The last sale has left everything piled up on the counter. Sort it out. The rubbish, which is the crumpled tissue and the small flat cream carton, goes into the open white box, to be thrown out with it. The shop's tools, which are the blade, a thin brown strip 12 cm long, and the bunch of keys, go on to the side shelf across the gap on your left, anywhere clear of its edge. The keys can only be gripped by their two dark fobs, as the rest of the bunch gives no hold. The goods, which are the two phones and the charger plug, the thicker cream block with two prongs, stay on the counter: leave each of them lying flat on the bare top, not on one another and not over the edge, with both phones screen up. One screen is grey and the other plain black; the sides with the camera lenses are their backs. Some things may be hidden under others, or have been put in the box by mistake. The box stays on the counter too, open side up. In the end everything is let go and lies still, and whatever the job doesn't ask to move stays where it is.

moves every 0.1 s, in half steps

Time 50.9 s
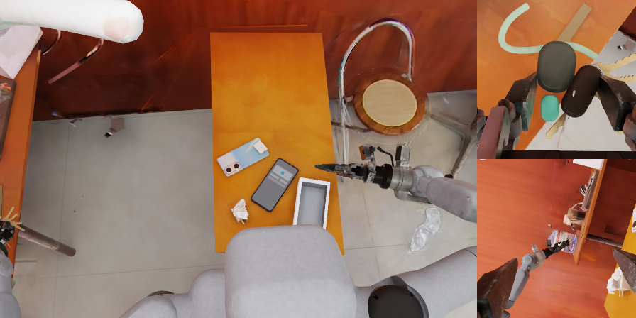C568 R548770356401493515499594534087e645704293 L322796318455573551575500566051e391719200

hold
hold
L473512490492498494490
L447524482487498488490
L409534472482494484490e447448568
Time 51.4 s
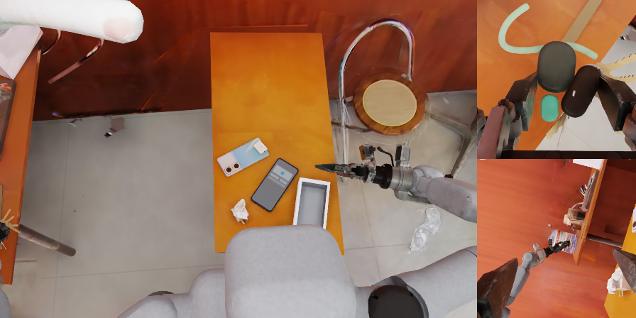C568 R548770356401493515499594534087e645704293 L316799317460579547575499567051e387717205

L390548461475490480490e435436594
L390558458473490483490
L400562458478490486490
L436558466487494491490
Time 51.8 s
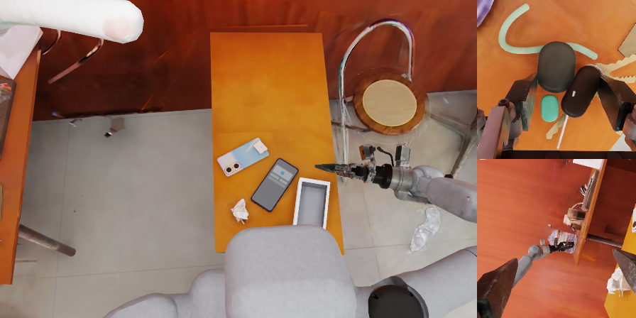C568 R548770356401493515499594534087e645704293 L299810312469589533572499570051e377709223

L461546475492494497490e480478555
L484532484e490478535
L493522493
L495510497498500499518
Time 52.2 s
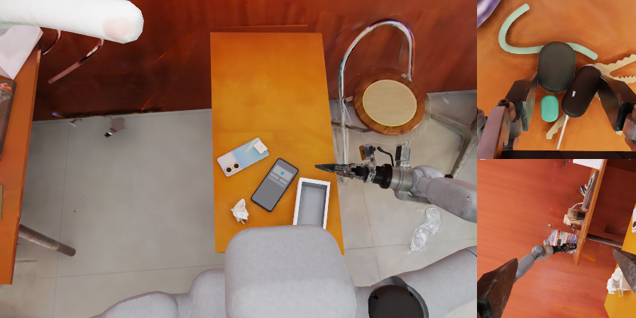C568 R548770356401493515499594534087e645704293 L295816309469590530570500571052e374706230

L498504496498500499518
L500502497500500500516
L500502497500500500506
hold
